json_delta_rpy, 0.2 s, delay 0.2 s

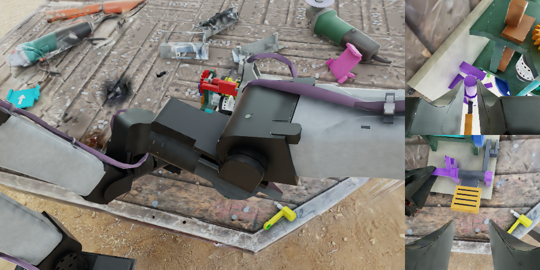R 186 7 149, 73 -3 -68, -12 -99 -8, 42. L 282 96 48, 74 -43 -52, 52 -13 85, 15. Camera -82 1 558, 61 15 -78, 15 -99 -8

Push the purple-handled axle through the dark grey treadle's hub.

{"right": {"position": {"x": -6.6, "y": -26.5, "z": -17.5}, "rotation": {"roll": -2.4, "pitch": 4.6, "yaw": 9.9}, "grip": 0.31}, "left": {"position": {"x": 8.3, "y": 9.5, "z": -1.8}, "rotation": {"roll": 2.2, "pitch": 2.0, "yaw": 3.1}, "grip": 0.00}}
